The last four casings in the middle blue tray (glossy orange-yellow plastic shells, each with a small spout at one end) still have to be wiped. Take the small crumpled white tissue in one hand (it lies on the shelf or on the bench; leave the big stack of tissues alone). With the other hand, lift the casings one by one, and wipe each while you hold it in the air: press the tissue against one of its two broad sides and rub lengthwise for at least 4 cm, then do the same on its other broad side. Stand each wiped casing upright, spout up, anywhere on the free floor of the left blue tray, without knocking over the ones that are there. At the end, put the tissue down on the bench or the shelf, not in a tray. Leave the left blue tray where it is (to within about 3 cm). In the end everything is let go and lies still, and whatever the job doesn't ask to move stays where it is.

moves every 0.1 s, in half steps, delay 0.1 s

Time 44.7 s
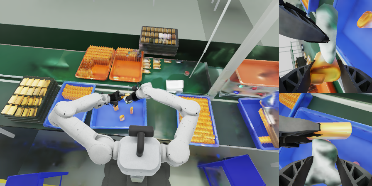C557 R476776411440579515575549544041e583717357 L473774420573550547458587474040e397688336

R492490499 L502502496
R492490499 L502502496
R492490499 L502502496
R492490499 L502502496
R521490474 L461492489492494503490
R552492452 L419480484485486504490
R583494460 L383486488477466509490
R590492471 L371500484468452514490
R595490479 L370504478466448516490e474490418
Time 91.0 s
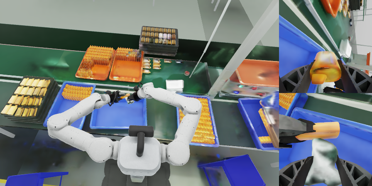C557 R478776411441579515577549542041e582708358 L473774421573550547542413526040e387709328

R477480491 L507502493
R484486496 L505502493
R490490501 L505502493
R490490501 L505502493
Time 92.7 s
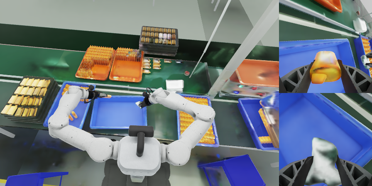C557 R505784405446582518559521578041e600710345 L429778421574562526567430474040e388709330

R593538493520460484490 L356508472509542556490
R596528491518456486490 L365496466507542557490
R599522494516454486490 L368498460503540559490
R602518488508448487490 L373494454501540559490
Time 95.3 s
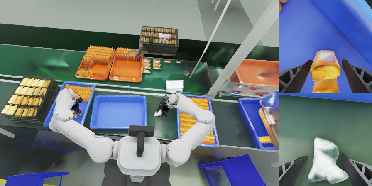C557 R545815401455589495489501599064e604718341 L368807400500600499562500422057e391703334

R516426504 L500424504
R515424506 L499422506
R513428506 L501426506
R510440503e517492480 L502438504
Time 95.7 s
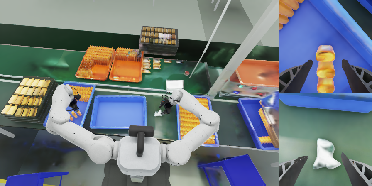C557 R548803401455589494489501599064e607714338 L368795400500600499562499422057e390699330

R510450503e514498482 L500446504
R504474500 L498470502
R502492500 L500490502
hold
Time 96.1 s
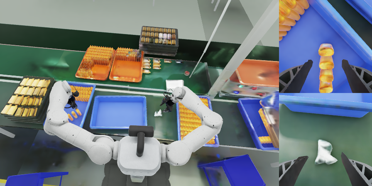C557 R549795402455589495489500599064e609713335 L368786400500600500562500422057e390695328

hold
hold
hold
hold
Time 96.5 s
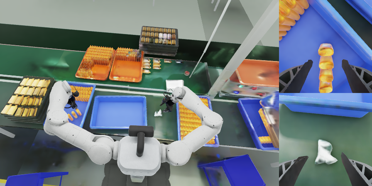C557 R550795402455589495489500599064e609713335 L368786400500600500562500422057e390695328

hold
hold
hold
hold
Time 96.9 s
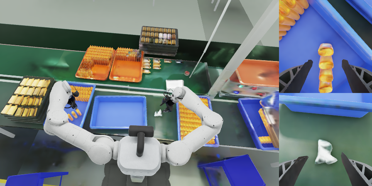C557 R550795402455589495489500599064e609713335 L368786400500600500562500422057e390695328

hold
hold
hold
hold
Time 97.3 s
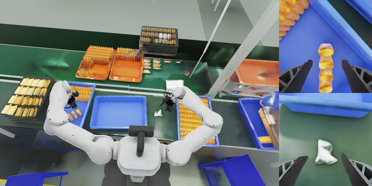C557 R550795402455589495489500599064e609713335 L368786400500600500562500422057e390695328

done
